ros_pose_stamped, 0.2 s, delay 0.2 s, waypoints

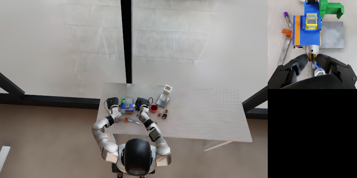R 383 16 101, -1 48 -88, 100 6 2, 15, tips -11 72 126, -11 95 124, -47 42 59. L 371 175 105, 3 -1 -100, 99 10 3, 23, tips 6 69 124, 7 99 130, 45 42 56. Camera -99 14 1254, 48 3 -88, 6 -100 1
right_pose: {position: {x: 0.3829, y: 0.0157, z: 0.1013}, orientation: {x: -0.662, y: -0.707, z: -0.178, w: 0.174}}
right_gripper: {position: 0.0147}
right_thumb: {thumb_x: -0.0106, thumb_y: 0.0723, thumb_z: 0.1262}
right_index: {index_x: -0.0108, index_y: 0.0952, index_z: 0.1243}
right_middle: {middle_x: -0.0474, middle_y: 0.0419, middle_z: 0.0590}
left_pose: {position: {x: 0.3710, y: 0.1754, z: 0.1053}, orientation: {x: 0.670, y: 0.742, z: 0.005, w: 0.013}}
left_gripper: {position: 0.0231}
left_thumb: {thumb_x: 0.0061, thumb_y: 0.0686, thumb_z: 0.1237}
left_index: {index_x: 0.0073, index_y: 0.0988, index_z: 0.1303}
left_middle: {middle_x: 0.0451, middle_y: 0.0418, middle_z: 0.0556}

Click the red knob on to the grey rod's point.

right_pose: {position: {x: 0.3820, y: 0.0159, z: 0.1013}, orientation: {x: -0.662, y: -0.707, z: -0.178, w: 0.174}}
right_gripper: {position: 0.0015}
right_thumb: {thumb_x: -0.0106, thumb_y: 0.0725, thumb_z: 0.1260}
right_index: {index_x: -0.0109, index_y: 0.0957, index_z: 0.1244}
left_pose: {position: {x: 0.3711, y: 0.1734, z: 0.1052}, orientation: {x: 0.677, y: 0.736, z: 0.002, w: 0.016}}
left_gripper: {position: 0.0103}
left_index: {index_x: 0.0074, index_y: 0.0991, index_z: 0.1304}
left_middle: {middle_x: 0.0451, middle_y: 0.0418, middle_z: 0.0555}
